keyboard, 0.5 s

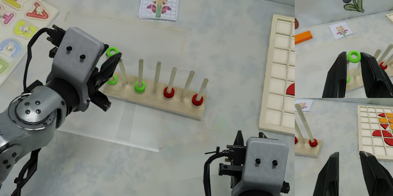R 152 623 170, 11 42 90, 99 0 -12, 25. L -55 582 288, 51 42 75, 82 2 -57, 18. Camera 711, 0 94 35, 100 0 0

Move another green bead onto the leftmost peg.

R> x1 L> a4 f6 w1 e2 x12
